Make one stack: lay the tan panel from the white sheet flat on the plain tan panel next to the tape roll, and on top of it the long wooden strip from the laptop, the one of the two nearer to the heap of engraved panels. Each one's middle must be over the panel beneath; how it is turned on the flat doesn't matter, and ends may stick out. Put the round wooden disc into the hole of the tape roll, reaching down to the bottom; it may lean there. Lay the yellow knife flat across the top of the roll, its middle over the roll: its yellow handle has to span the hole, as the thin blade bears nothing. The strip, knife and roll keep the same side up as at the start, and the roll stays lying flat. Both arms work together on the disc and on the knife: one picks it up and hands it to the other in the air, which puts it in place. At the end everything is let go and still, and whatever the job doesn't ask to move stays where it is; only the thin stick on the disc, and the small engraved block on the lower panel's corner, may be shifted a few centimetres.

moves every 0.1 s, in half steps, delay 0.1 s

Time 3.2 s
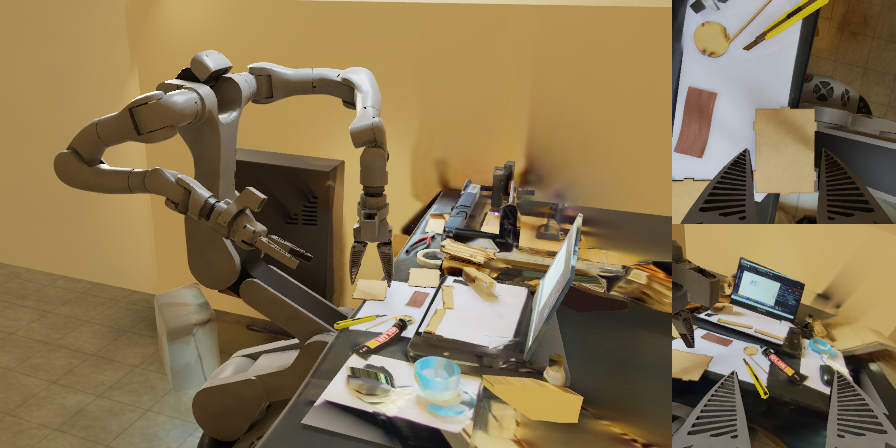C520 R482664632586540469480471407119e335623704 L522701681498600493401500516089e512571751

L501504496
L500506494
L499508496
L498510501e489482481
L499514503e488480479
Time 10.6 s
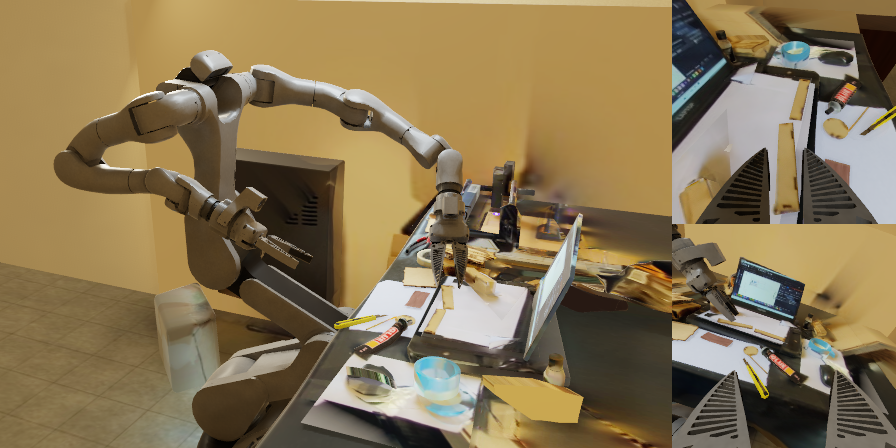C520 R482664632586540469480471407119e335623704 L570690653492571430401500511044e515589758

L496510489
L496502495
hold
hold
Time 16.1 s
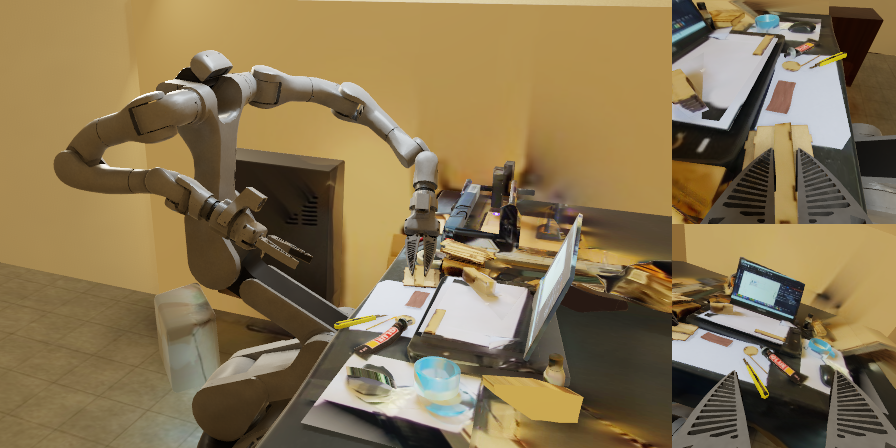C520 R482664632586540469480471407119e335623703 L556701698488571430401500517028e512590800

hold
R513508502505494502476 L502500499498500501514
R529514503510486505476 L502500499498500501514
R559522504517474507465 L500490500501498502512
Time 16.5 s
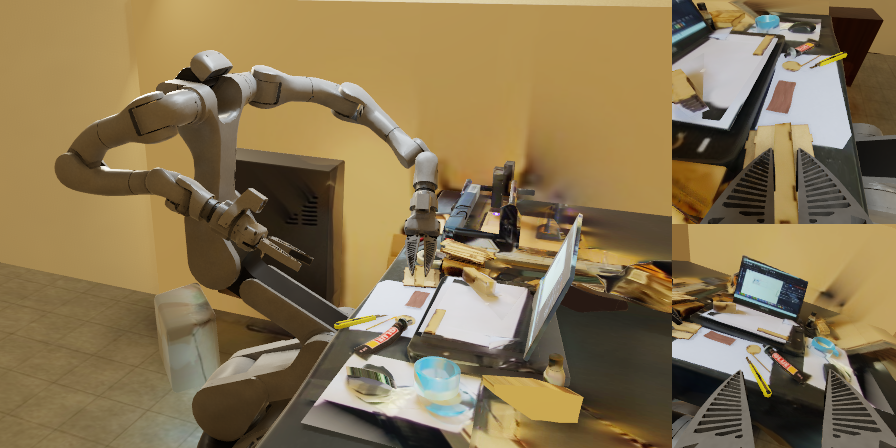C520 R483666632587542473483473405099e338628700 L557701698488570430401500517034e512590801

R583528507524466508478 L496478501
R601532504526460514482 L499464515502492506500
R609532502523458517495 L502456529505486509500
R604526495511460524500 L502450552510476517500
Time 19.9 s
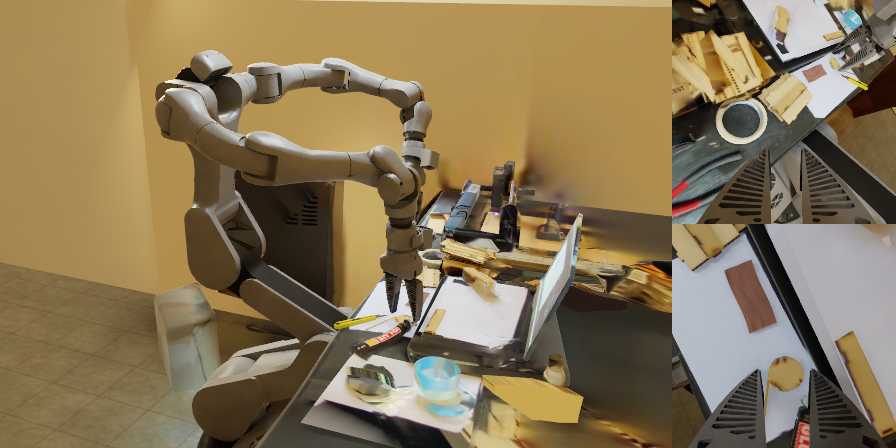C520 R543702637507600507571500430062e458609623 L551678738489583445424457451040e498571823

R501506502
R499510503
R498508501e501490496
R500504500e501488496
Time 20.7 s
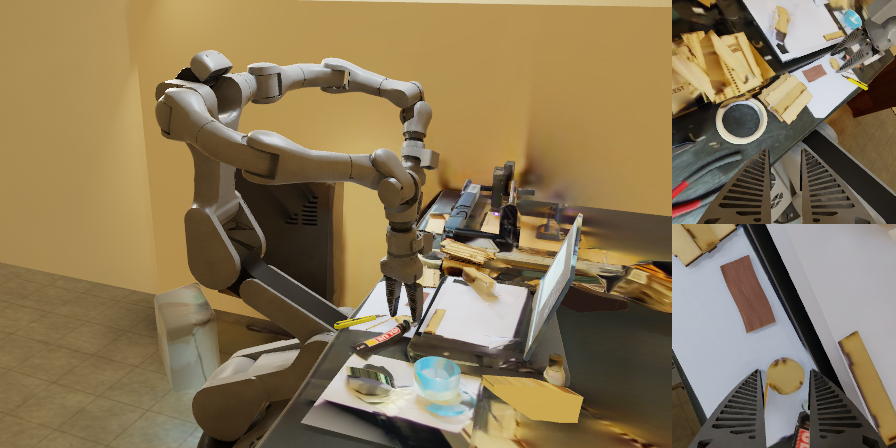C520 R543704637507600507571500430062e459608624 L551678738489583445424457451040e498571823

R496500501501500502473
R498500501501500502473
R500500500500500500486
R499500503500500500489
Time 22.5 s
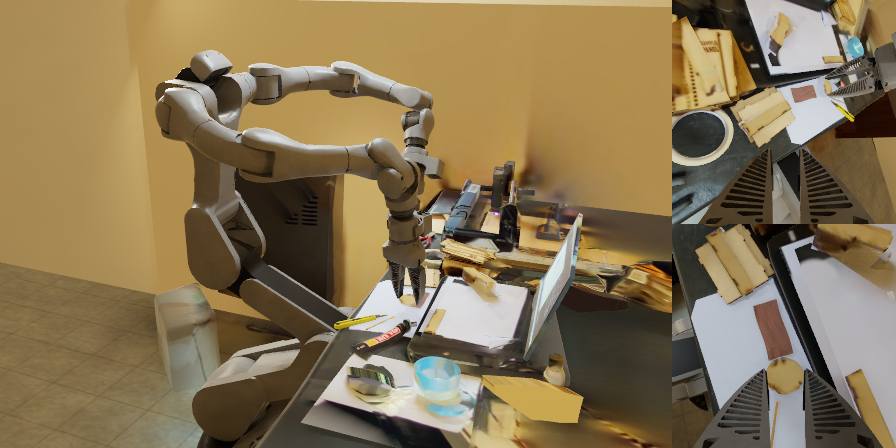C520 R546694652514596526580504440047e454608619 L547677713484578439449441437034e507574811

R485482565546470473490 L486514407499476522500
R480484564546470475490 L491512408500476519500
R477484568546468475490e448538485 L493512413500478519500
R481486560541472477490 L493512426499482515500
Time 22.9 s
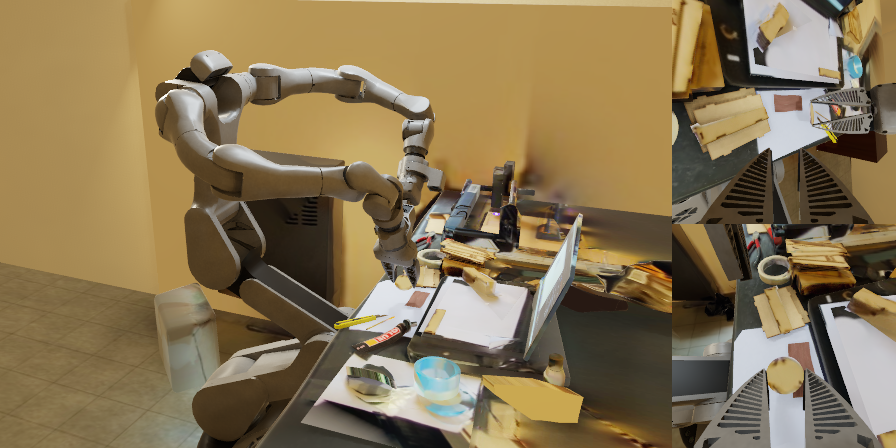C520 R544690665521581555591505458047e443614612 L544677696483575436468434432034e511576802

R484488550535476479490 L494512441500484513500
R491490539526482484490 L495512457501488510500
R494494532519486489490 L496510470502492506500
R498494518511492494490 L500510487e502514495
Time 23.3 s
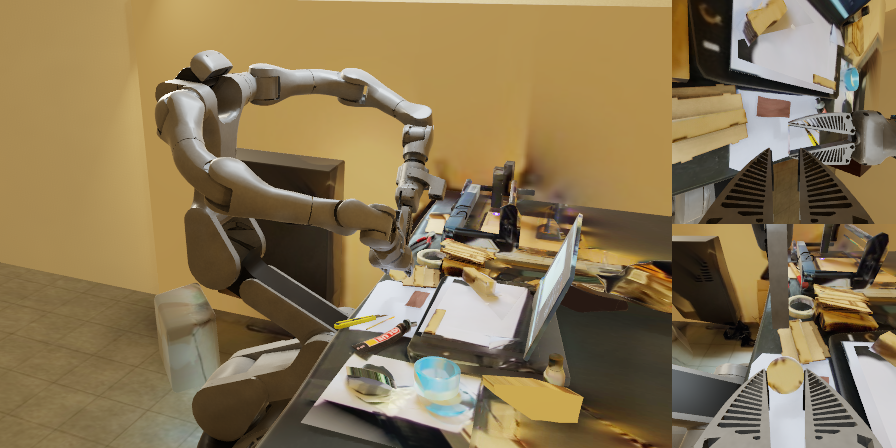C520 R541688674520564574596501473047e439620613 L543678685483573434480431430034e514577797

R499496509 L499508496e500514500
R501494504 L499512503
R503494501 L497510503
R503494501 L501506502
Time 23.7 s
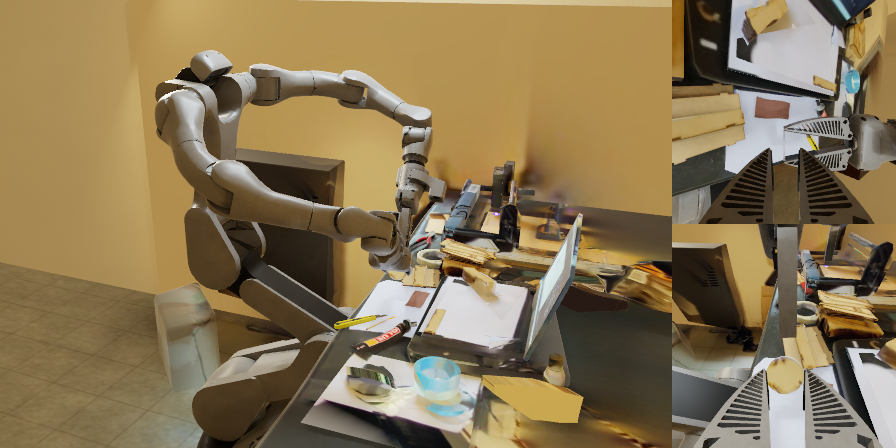C520 R541688675520561576597500475047e440622615 L543678684483573434482432429034e514579796

R503494503 L501506502
R501496502 L501506502
hold
hold
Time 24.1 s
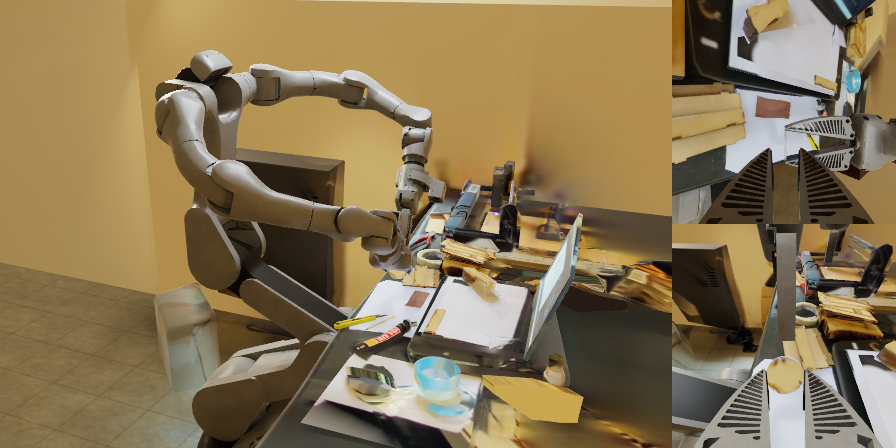C520 R541687675520561577597500475047e440622615 L543679684483573434482432429034e514579796

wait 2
L500508494500500500493
L498514488500500500493
L494524477498500501493
L490532467
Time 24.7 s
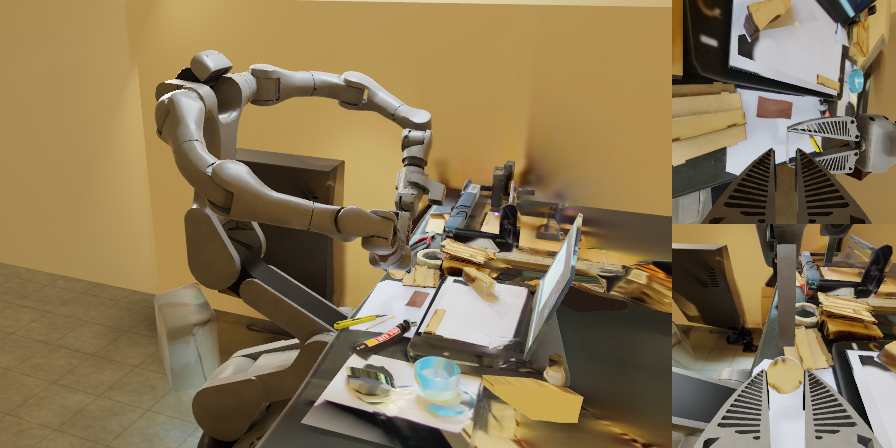C520 R541687675520561577597500475047e440622615 L543682682483573434482432429024e514580795

L490528472
L493520479
L498510488500500500478
L498504494500500500478
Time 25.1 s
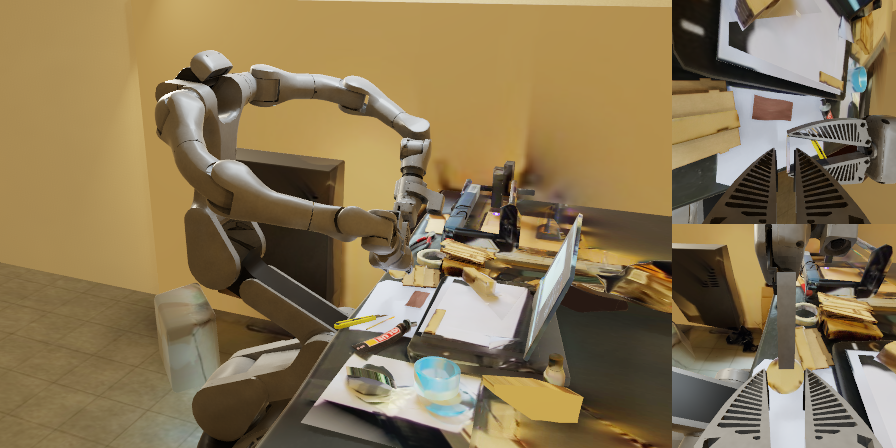C520 R541687675520561577597500475047e440622615 L541686678483573434482432429014e515583792

L500502500500500500495
hold
hold
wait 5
R500500500500500500520
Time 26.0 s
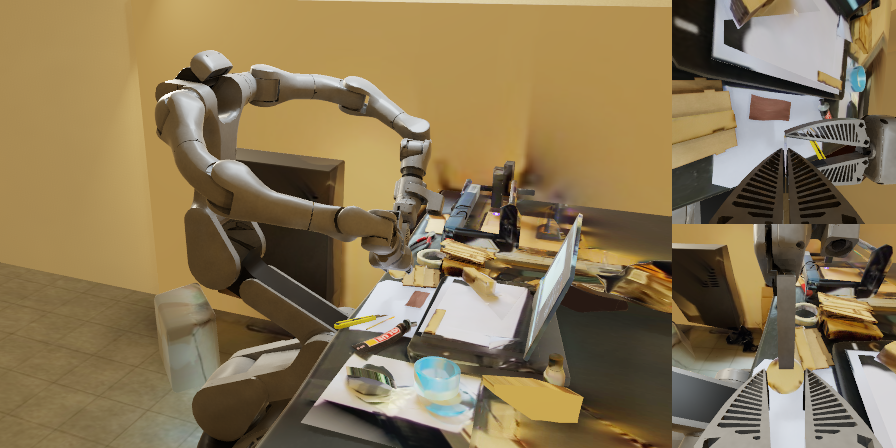C520 R541687675520561577597500475047e440622615 L541686677482573434482431430003e515583791

R500500500500500500520
R497494491498502501513 L504502505
R493488481 L505500509500498500498
R483490457492514507493 L513498529501492502498
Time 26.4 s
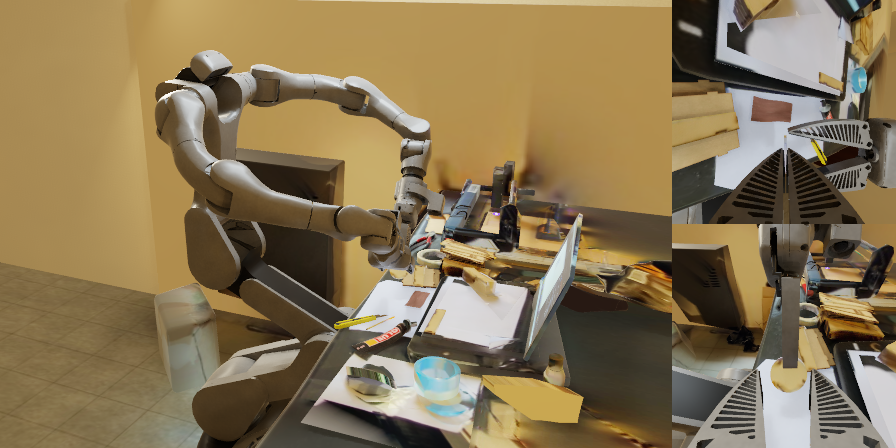C520 R540686675520561577597500475064e438621613 L542686678483573434482432429003e515583792

R468492441487524511493 L522496550501488502498
R449504423479536518490e414446437 L540492577500482500498
R438514414472544523494e410442445 L551488594500476500498
R429520408467550527490 L559488611500474500498e459502587
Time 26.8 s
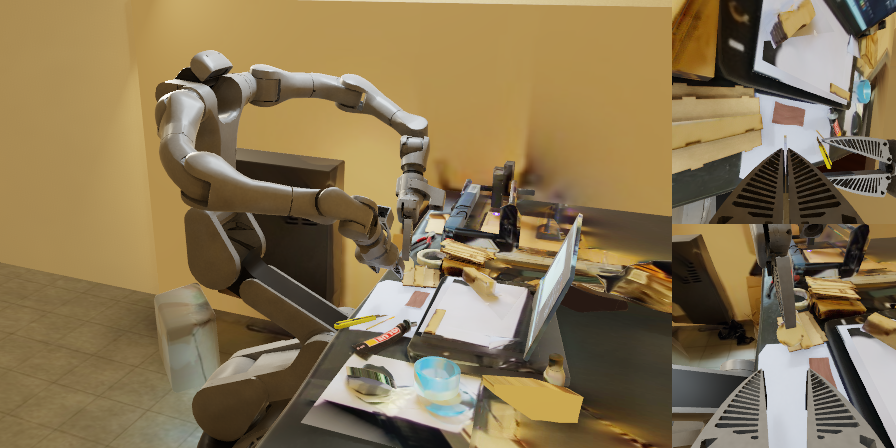C520 R531686662528573563588506454051e425613604 L548686692490574433490432427003e511582803

R427520409465552527494 L562488614500472500498e456504584
R423522409466552529491 L552502622503474501498
R424522410466550529494 L550500618501474502498
R427526415469546526495 L550498599500478500498
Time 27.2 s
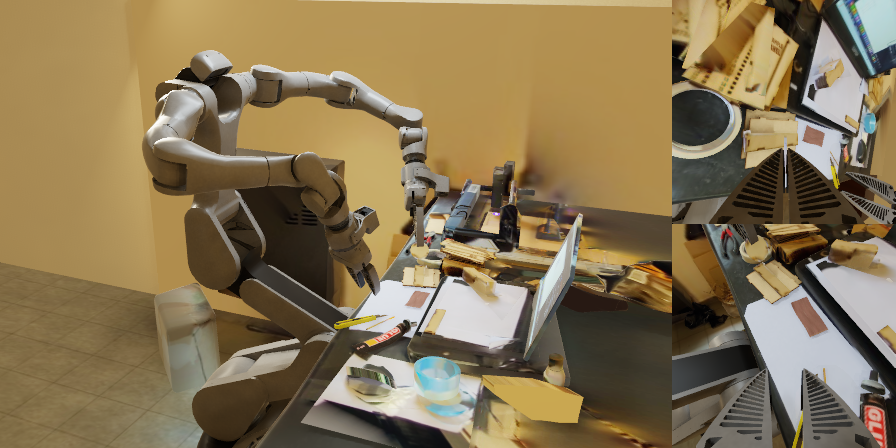C520 R518690645530590533563507423037e416607599 L561685715504574433503433426003e504582816

R429530421470542523500e508514506 L543506585499482503498
R437538436479530518500 L533516563499490503498
R441548453486516515500 L525524546500494500498
R463536467493508509500 L511522524e501516497
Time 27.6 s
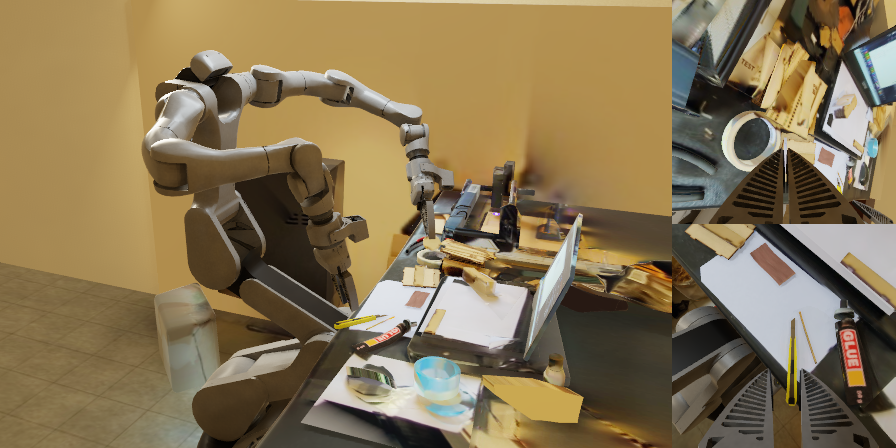C520 R508694634525596514545502411036e416607599 L569687728510574434510433426003e501582820

R479524476497504503500 L501518510
R488516485e485490495 L492514503
R492510494e492490496 L493506498
R507494495 L494498496
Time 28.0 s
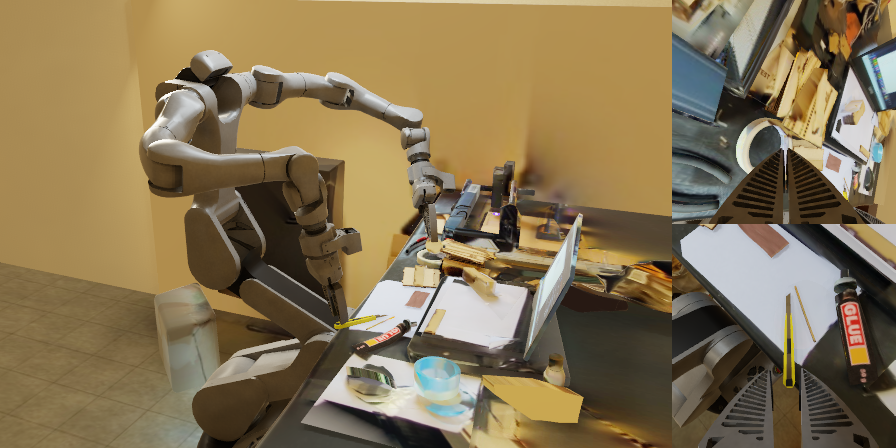C520 R503699630522597512543501410036e414607599 L571690731511574434511433426003e501584820

R503496497 L494498496
L492498496
L492498496
L495498498
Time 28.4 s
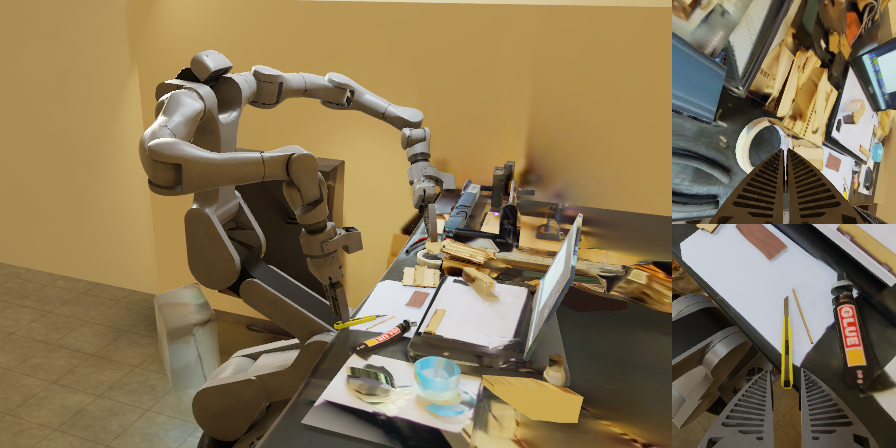C520 R504699630523597512543501410036e414607599 L571690731511574434511433426003e501584820

hold
hold
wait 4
R502506499 L500508500
R504510501 L502518499
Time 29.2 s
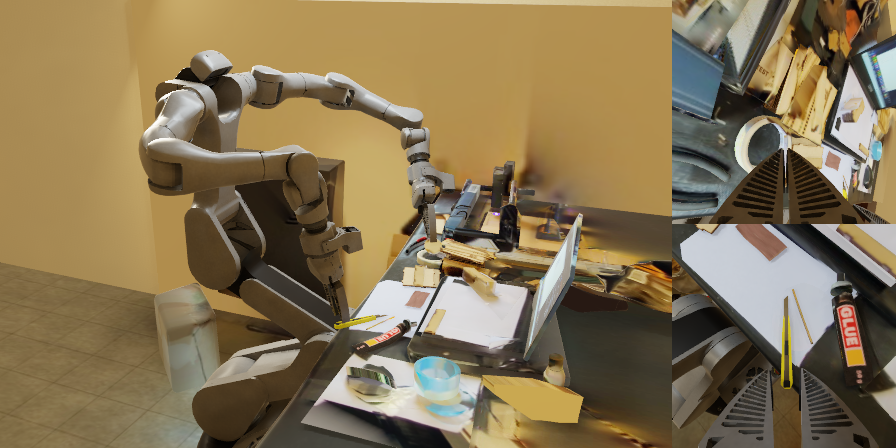C520 R504699630523597511543501410036e414607599 L570690731510574434511433427003e501584820

R505518502 L502530499
R503524503 L500536500
R501522502 L501534502
R499516503e499492498 L505526502
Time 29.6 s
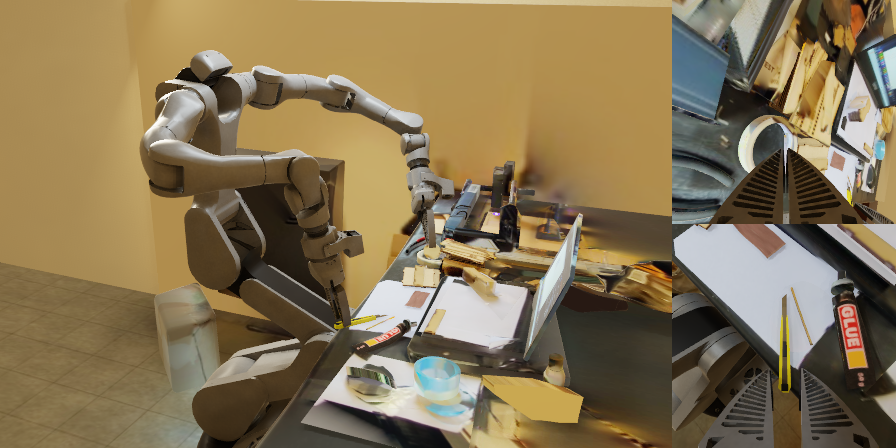C520 R505701630523597511543500410036e414608599 L569695730509574433510433427003e502586818

R499510503500500500470e501486496 L507514502500498500514
R509496497499500498470 L504508501500498500512
R500500500 L500500500500500500510
R500500500500500500504 L500500500
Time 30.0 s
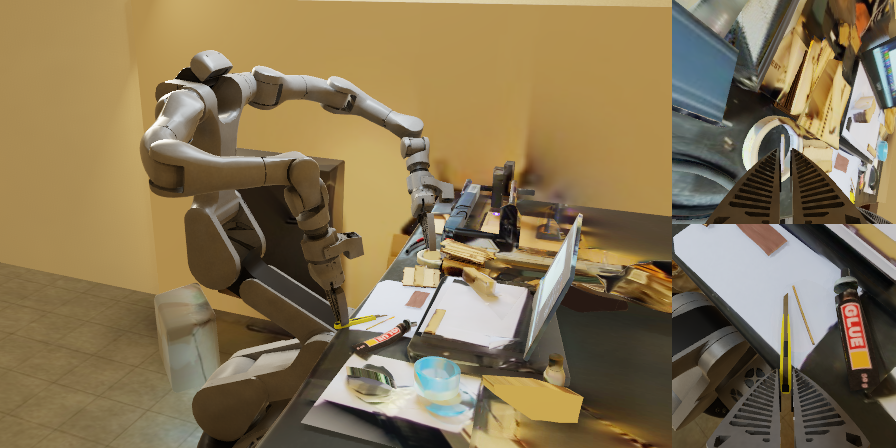C520 R505702630523597512543501410015e414608599 L570697730509574433511433427013e503587817

R500492500
R500492500
R500494500
hold
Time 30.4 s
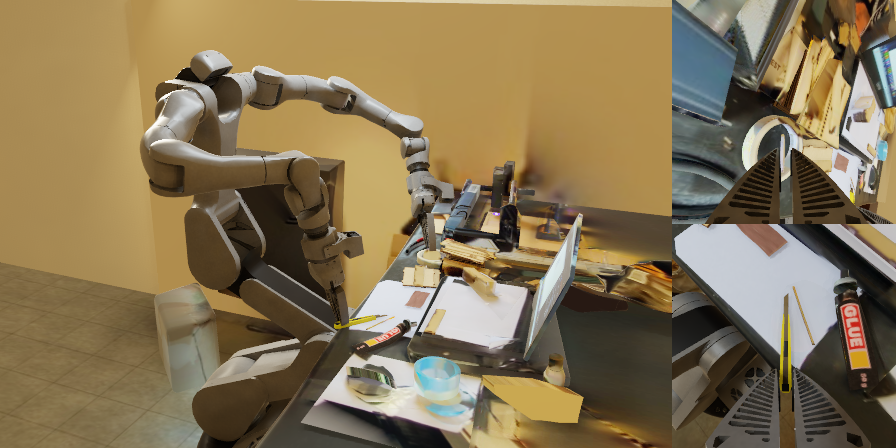C520 R504702630523597512543501410017e414607599 L569697730509574433511432427013e503587817

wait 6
R500502500
hold
R500504500
R500504500
R500506500e499486496
R500506500e501484496
R509496497
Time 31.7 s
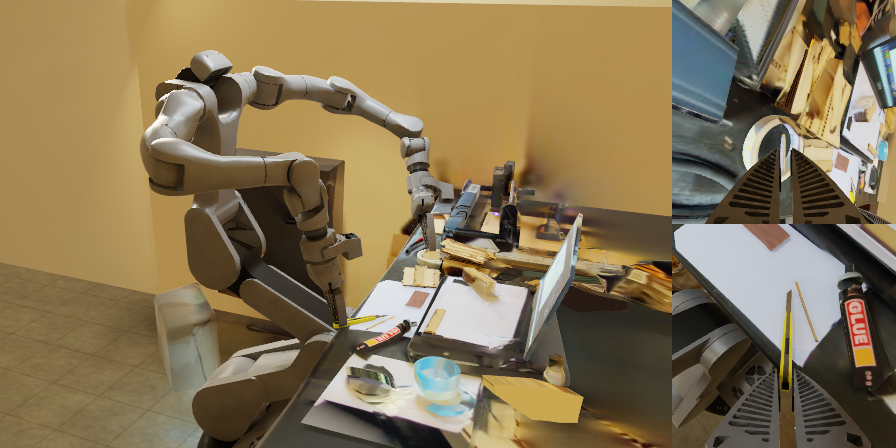C520 R503703630522597512543501410017e414607599 L569697730509574433511433427013e503587817

R508496497499500498489
R502500499500500500489
R502500499500500500492
R500500500500500500492
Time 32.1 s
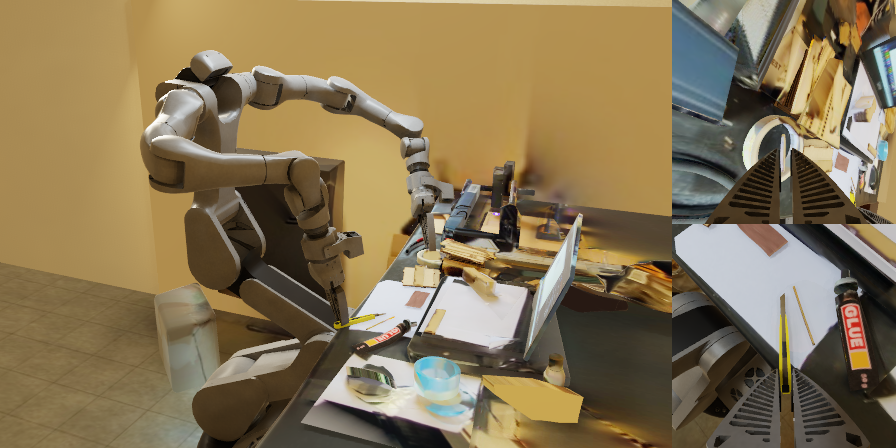C520 R505702630523597511543500410015e414605598 L569697730509574433511433427013e503587818

R498502501500500500492
R500502500
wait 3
R500496500 L499496504
R500490500 L499490509
R501482502 L495480517
R501476502 L490472520499504498500
R512472509501492497490 L481458517499514492500
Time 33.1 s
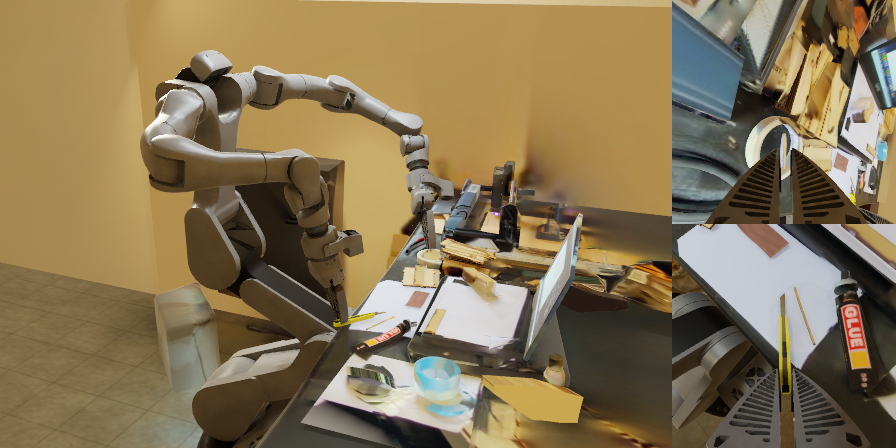C520 R504700631522597512543501410015e415604598 L569695733510574433510433427013e501585820

R519470517501486497490 L476446515502524487500
R528472532503480497490e525478499 L466446495501536478505
R534476543505474496490e534478501 L462452477499544473505
R557468552506468492490 L459468457500548470507
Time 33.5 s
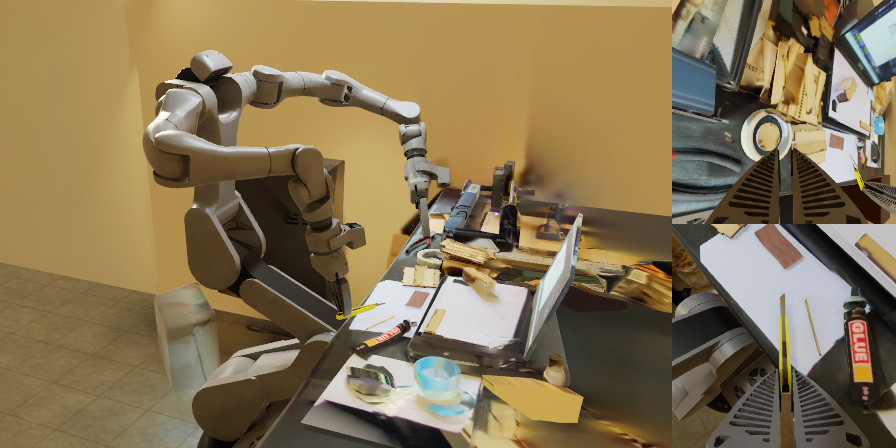C520 R507697635521596516553502415015e418602598 L565686734506574433486434426016e499582822

R562476561506464494490 L462482446500550470505
R559484570509460495490 L461488433500552470507
R562484571508458493490 L466492427499552468505
R562486571508458493490 L469490424499552468506e516514479
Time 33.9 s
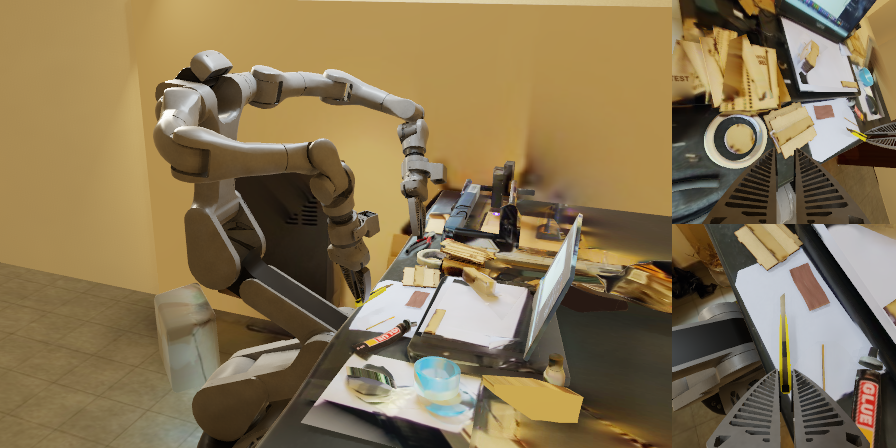C520 R519693648519594527576503435015e429601601 L557684723497574433443444440024e501581820

R562486571508458493490 L468490427499552468505e516516479
R558486568506460494490 L454508429503552471507
R555488565506462494490 L457504428502552470505
R545490554506470494490 L465494425499552468506
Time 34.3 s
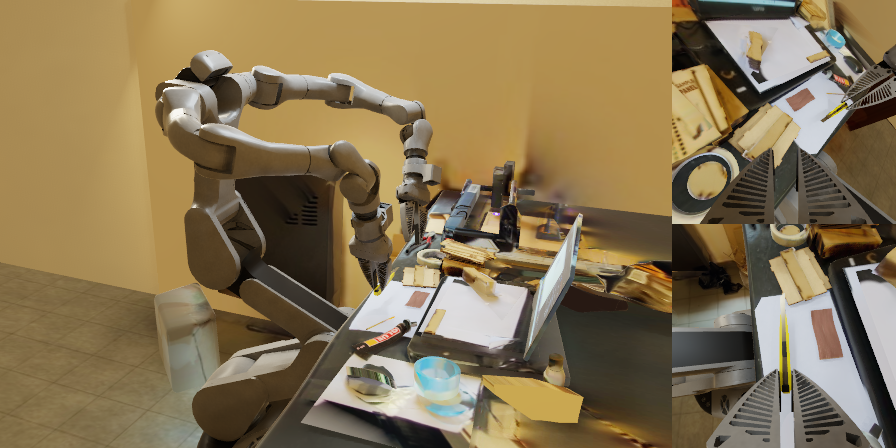C520 R529692659515592535589503455015e438600605 L552683711492576436417460463030e504583816

R537492544505474496490 L468490427499552466505
R524496532503482497490e531512523 L468490427499552468507
R519496525501486497490e521512518 L466492427499552468505
R507500514502494499490 L470492432498546471500e519506464
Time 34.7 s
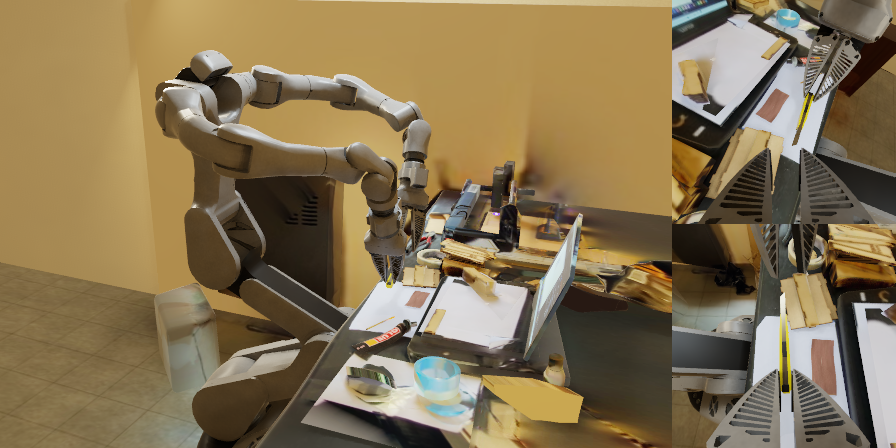C520 R536690666512591540595501470015e446601609 L546683698487579441402482497037e508582809

R503498509 L472492438499542475500
R501498504 L476498456500530483500
R501498504 L480496467500522487500
R501498504 L492496484500510494500
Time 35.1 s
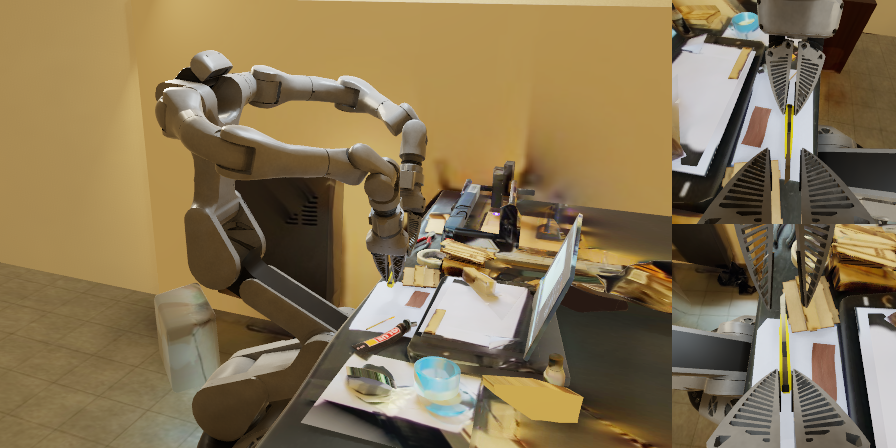C520 R536691667511591540596501472015e447602610 L542682687486582445403499524038e511583803

R501498504 L495498493
hold
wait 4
L498508494
L496516489
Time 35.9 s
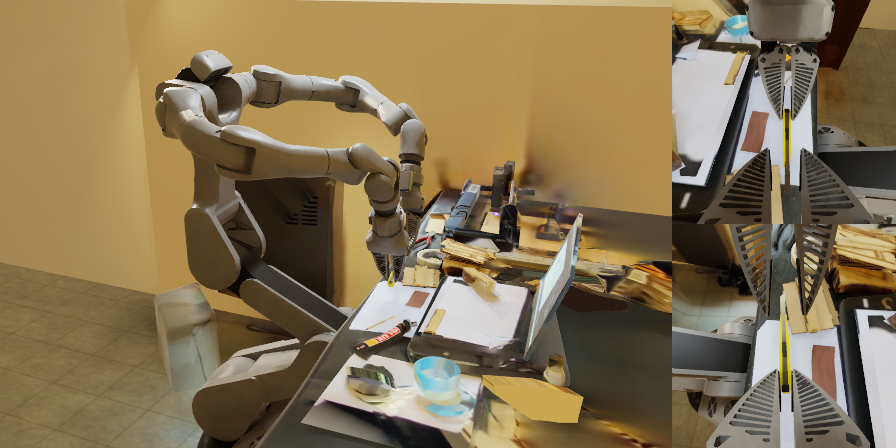C520 R536690668511591541596501472015e447602610 L541682686485582445403500525038e512583801

L493530481500500500494
L489540476500500500494
L488536479
L493528486
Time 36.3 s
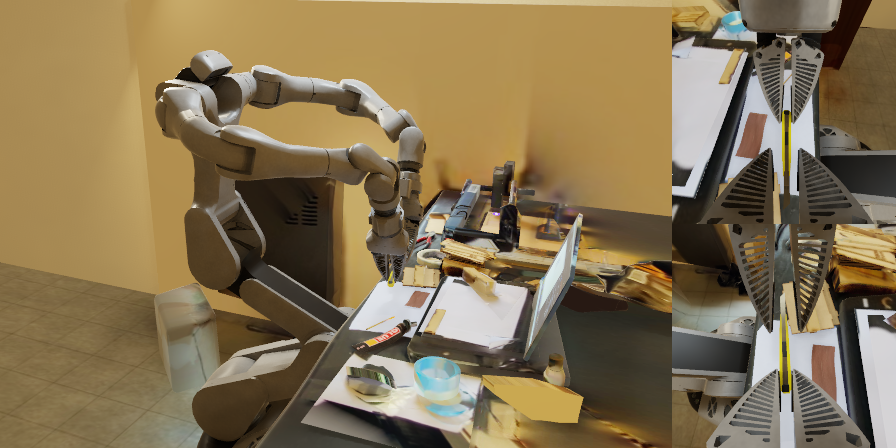C520 R536690668511591541596501472015e447602610 L540687682485582445403500525032e513585799

L497516492499500498474
L499508496499500498474
L500504500500500500491
L500502500500500500495
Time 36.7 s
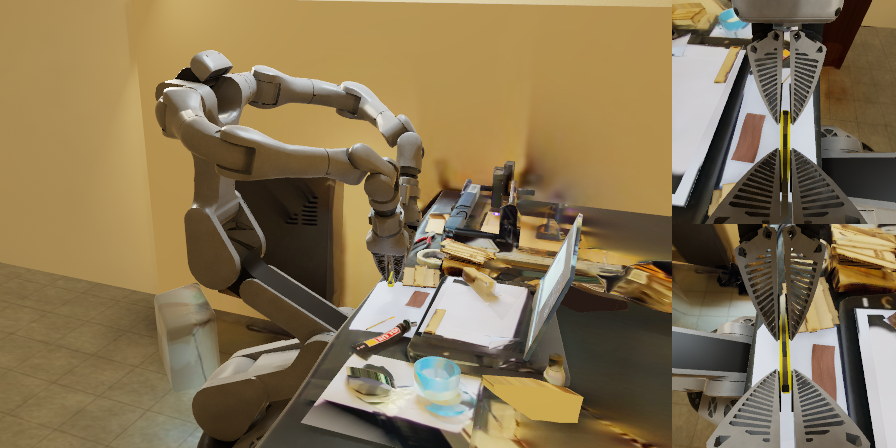C520 R536690668511591540596501472015e447602610 L539689681486582445403500525012e513587797

L500502500500500500495
L500502500500500500495
R500498500500500500522
R500498500500500500522
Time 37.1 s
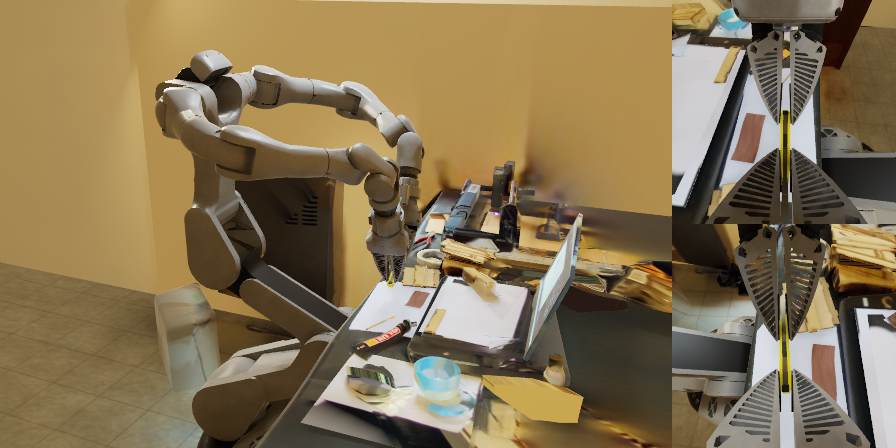C520 R536690668511591540596501472018e446602610 L539690681486582444403500525012e513587798

R498490494500500500519 L504500505
R497484486 L508500510
R489472470500500500512 L520500533496496501490
R483462457500500500511 L531498552494494502490
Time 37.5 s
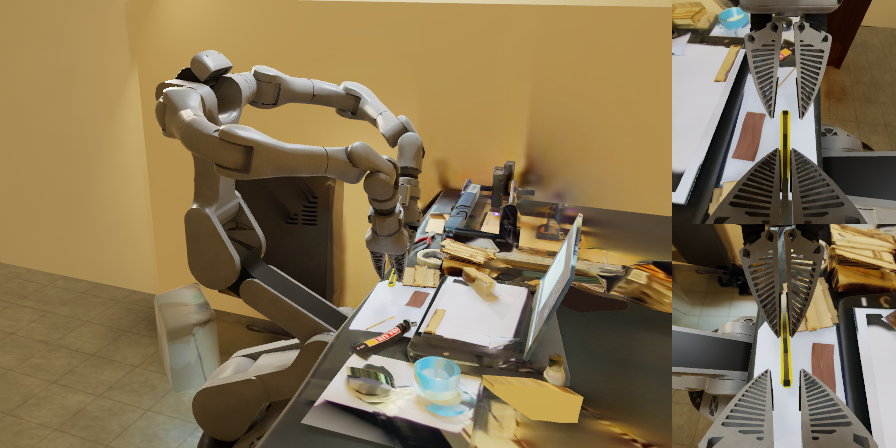C520 R535688666511591541596501472038e445601609 L540690682486582444403500525012e513587799

R469454437500500500518 L549500584492492501490
R459452421500500500514 L560498604490490501490
R457458415497500499509 L568500618490486501490
R457468420 L571500621490486501490
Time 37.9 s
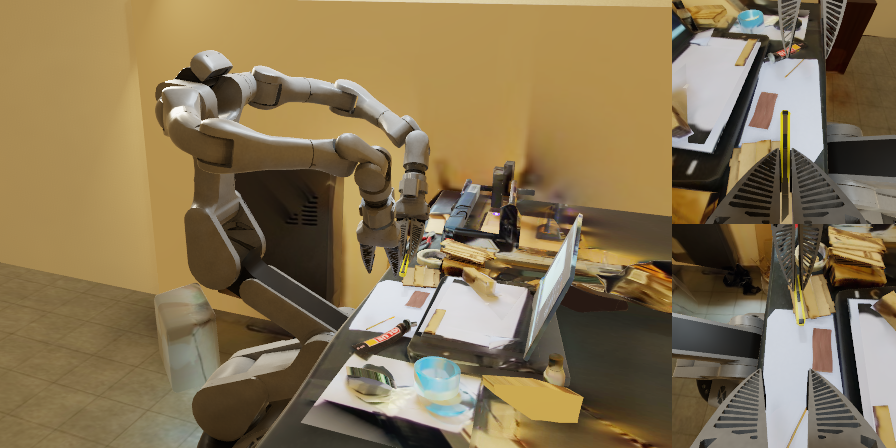C520 R528679652511591541596501472058e436597603 L550690701489577438402500519012e507587811

R464478441 L571500621490488501490
R474484456 L570500619488488502490e474520535
R486494478e485480493 L563506605491488503490e483526519
R494500489e494478496 L547530602495490504490
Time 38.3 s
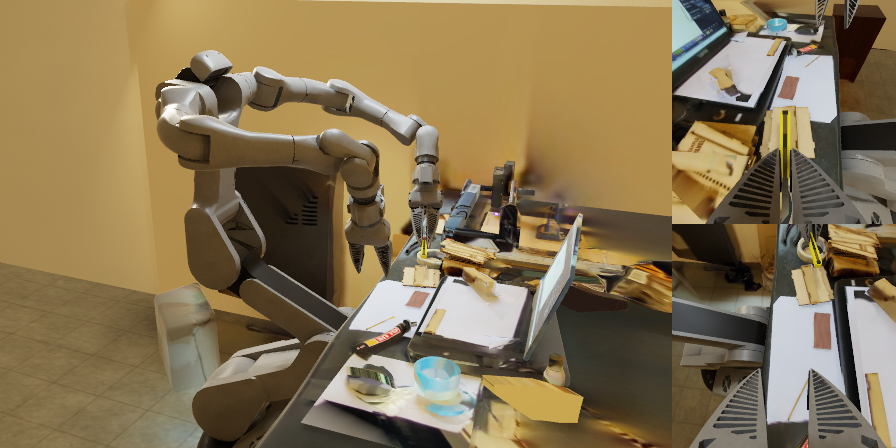C520 R522676644510591541596501472059e430594600 L563688721493572431401501512012e503589817

R507492495 L535534575497494503490
R508494497 L528530549
L514526522
L508522510
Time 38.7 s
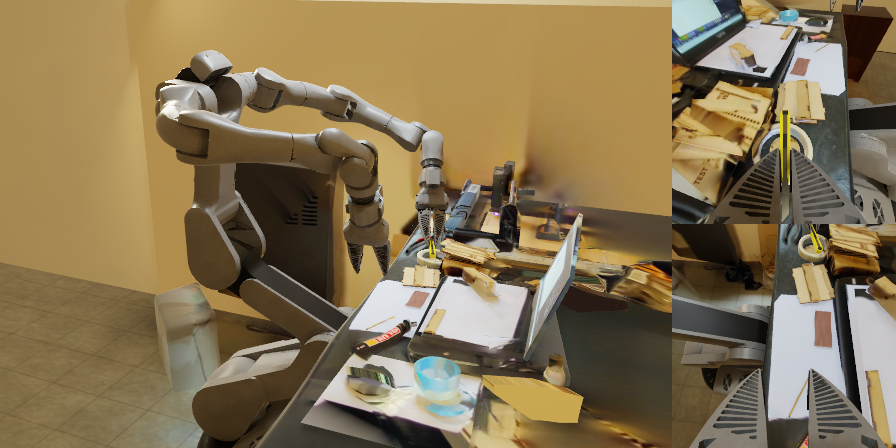C520 R522675644511591540596501472059e429592599 L570695735494571430400500508012e503593816

L503514501
Re502482499 L499508498
Re502484499 L497504497
R509488497
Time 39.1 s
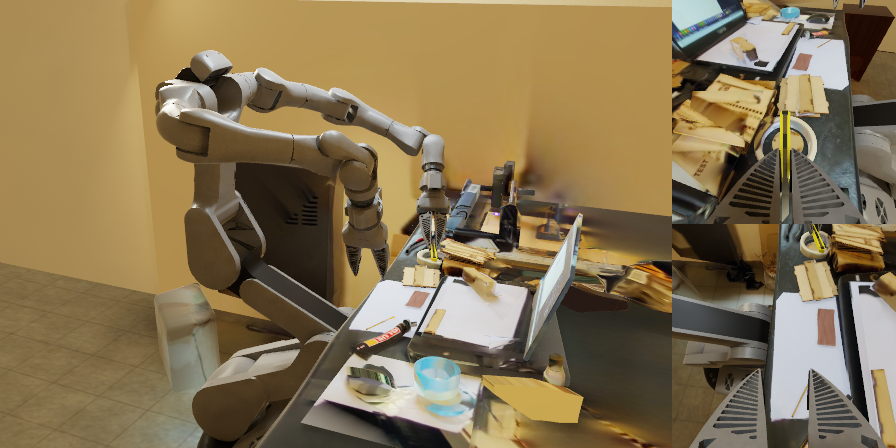C520 R522676644510591540596501472059e429591599 L571698736494571430400499508012e504595814

hold
R493508498
R496506499
hold
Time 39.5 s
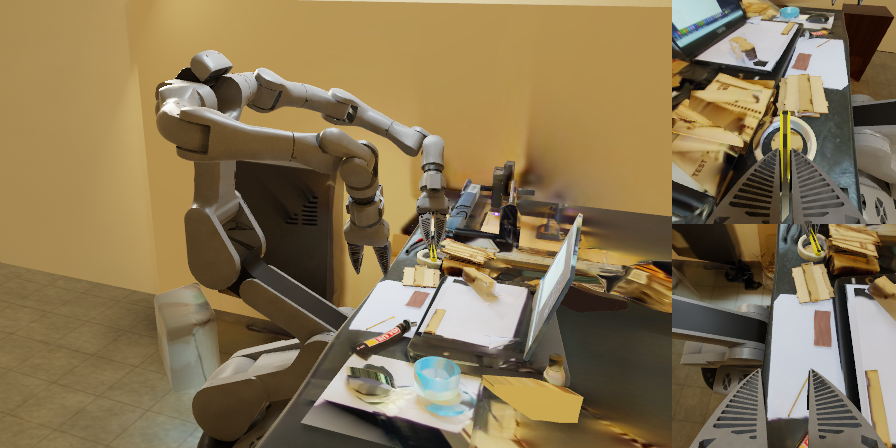C520 R522675643511591540596501472059e429590599 L571698736494571430400499508012e504595814

hold
hold
hold
L500498500498500501517
